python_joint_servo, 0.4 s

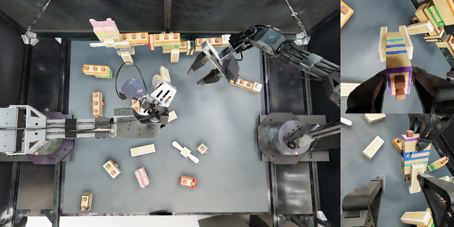R joints -55 9 23 65 71 -157, 203 -96 164, -47 74 -49, 49 68 55, 48. L joints 2 18 -1 42 72 -152, 155 14 151, 61 -7 -79, 62 -59 53, 31. Camera 0 0 850, 11 -2 -99, 0 -100 2
right.servo_j([-0.956, 0.157, 0.398, 1.130, 1.247, -2.742])
right.gripper.move(0.048)
left.servo_j([0.039, 0.315, -0.009, 0.739, 1.263, -2.659])
left.gripper.move(0.031)

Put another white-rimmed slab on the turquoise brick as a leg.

right.servo_j([-0.985, 0.084, 0.489, 1.130, 1.244, -2.746])
right.gripper.move(0.049)
left.servo_j([0.103, 0.348, -0.108, 0.612, 1.288, -2.614])
left.gripper.move(0.000)
